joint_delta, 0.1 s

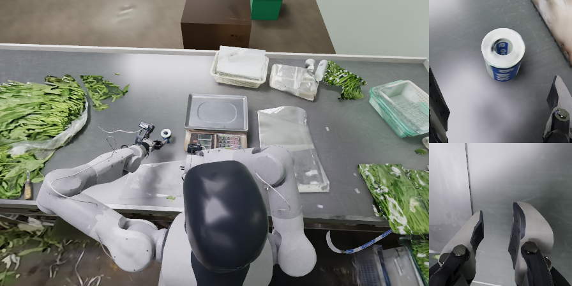R joints -140 104 140 -96 122 40 -3, 363 115 60, 30 16 -94, -2 -99 -17, 24. L joints -34 -31 71 -104 -15 2 15, 542 309 95, 81 -36 -47, -40 -92 0, 99. Camera -85 6 1100, 51 1 -86, 2 -100 0

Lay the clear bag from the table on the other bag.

R454562504581514514500501 L500500500500500500500501
